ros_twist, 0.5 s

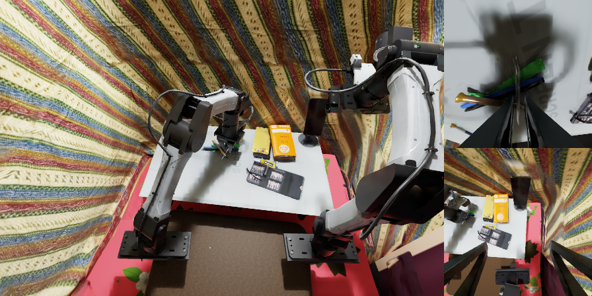R 279 -294 310, 47 1 -88, -1 -100 -1, 98. L 371 29 18, -8 4 -100, -42 -91 0, 19. Camera -229 43 746, 64 1 -77, 2 -100 0

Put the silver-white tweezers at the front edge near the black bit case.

right_twist: {linear: {x: 0.000, y: 0.000, z: 0.000}, angular: {x: 0.00, y: 0.00, z: 0.00}}
right_gripper: {position: 0.098}
left_twist: {linear: {x: 0.002, y: 0.000, z: 0.000}, angular: {x: 0.01, y: 0.00, z: 0.00}}
left_gripper: {position: 0.014}
